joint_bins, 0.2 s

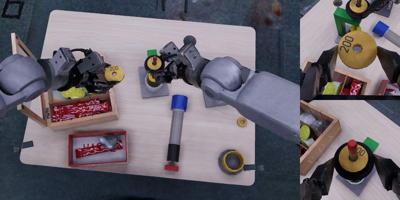R joints 38 51 -87 97 95 -25 2, 572 13 203, 38 54 -75, 82 -58 0, 59. L joints -63 -33 110 -109 -88 20 14, 508 132 257, 38 -55 -74, -82 -57 0, 56. Camera 169 -5 1165, 29 3 -96, 9 -100 0

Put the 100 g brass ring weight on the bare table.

127 128 128 129 128 130 131 55 128 128 128 128 128 128 128 44
